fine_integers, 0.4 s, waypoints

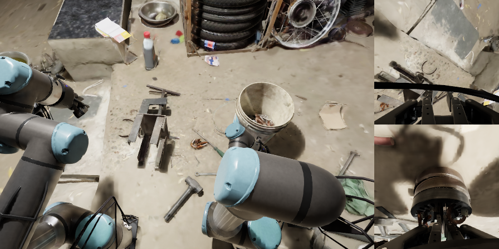R 289 -425 87, -20 -70 -68, 96 -27 0, 7. L 377 342 437, 49 -1 -87, 70 60 39, 30. Camera -88 -15 989, 56 -1 -83, -1 -100 1
28866,-42482,8660,19986,15232,-8704,690,37701,34195,43669,11853,23805,3009,2981

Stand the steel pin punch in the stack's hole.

28866,-42482,8060,20034,15142,-8539,26,37662,34089,43583,11809,23846,2984,2947
